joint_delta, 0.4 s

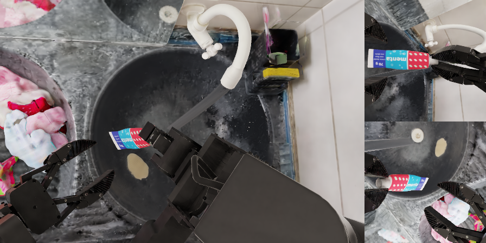R joints 10 -160 -31 -149 -49 14 15, 331 -69 197, 35 21 -91, 48 79 37, 18. L joints 29 51 -11 -156 16 31 -13, 294 26 130, 53 -77 -35, -85 -49 -20, 56. Camera 286 -5 726, 12 -21 -97, -4 -98 20

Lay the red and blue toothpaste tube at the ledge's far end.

R529507487504535508505482 L500500500500500500500499
